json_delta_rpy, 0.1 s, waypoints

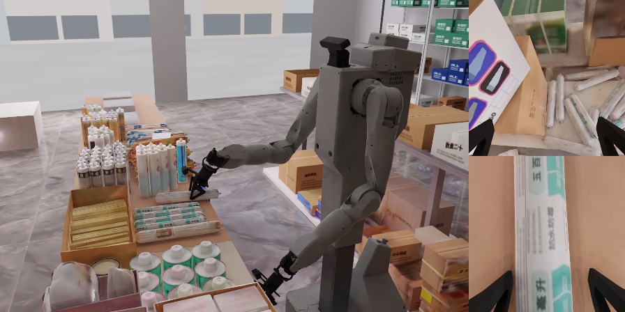R 746 -130 28, 54 -11 -83, -19 -98 1, 67. L 592 302 -298, 77 12 -63, 1 -99 -17, 89. Base. Camera 1144 1633 874, -31 -89 -34, -95 33 0

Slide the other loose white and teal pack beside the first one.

{"right": {"position": {"x": 0.9, "y": 3.7, "z": 0.8}, "grip": 0.40}, "left": {"rotation": {"roll": 0.0, "pitch": 0.2, "yaw": -0.1}}, "base": {"forward": -0.4, "left": -0.8, "turn_left": 0.0}}
